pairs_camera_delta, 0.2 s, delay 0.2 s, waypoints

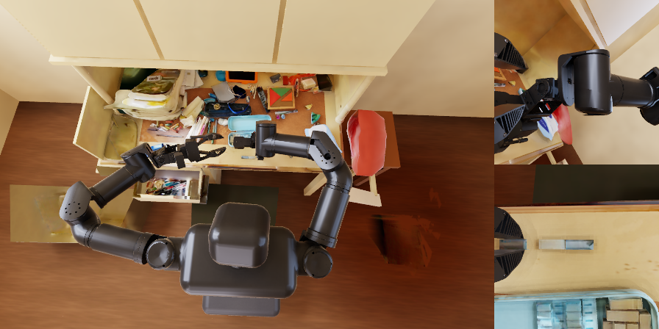R 66 -42 1272, 0 31 95, 3 -95 31, 11. L -98 -85 1019, 96 -23 17, 15 91 38, 41. Camera 1231, 0 -30 -95

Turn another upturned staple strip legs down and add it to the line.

R: position x=-1 y=+5 z=+15 grip=-11 | L: position x=+0 y=+0 z=+0 rotation rx=+0.1 ry=-0.1 rz=+0.0 grip=+1
